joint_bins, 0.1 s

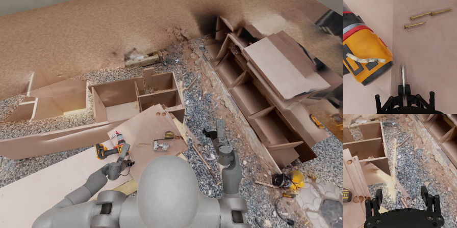R joints -8 18 1 -126 25 60 -8, 472 -232 271, 82 9 -56, 12 -99 2, 70. L joints 13 62 34 -108 -69 27 25, 310 307 32, 47 -7 -88, -15 -99 0, 5. Camera -3 8 1272, 50 1 -87, 5 -100 1

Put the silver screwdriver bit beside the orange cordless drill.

128 128 128 128 128 128 128 255 128 128 129 131 129 127 126 0
